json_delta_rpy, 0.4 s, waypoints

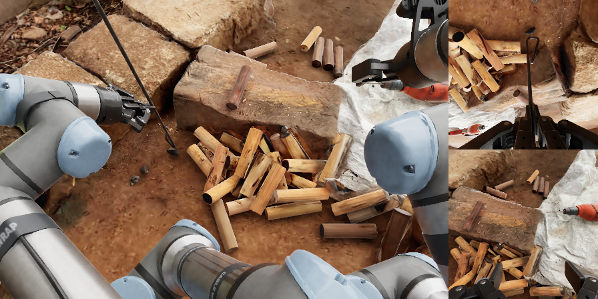R 377 -271 422, 47 0 -88, -1 -100 -1, 87. L 404 195 297, 48 -48 -74, 76 65 7, 7. Camera -35 36 903, 48 -1 -88, -1 -100 1

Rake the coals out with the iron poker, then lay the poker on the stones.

{"left": {"position": {"x": 4.3, "y": -5.2, "z": -4.9}, "rotation": {"roll": 0.3, "pitch": -0.1, "yaw": -1.0}, "grip": 0.00}}
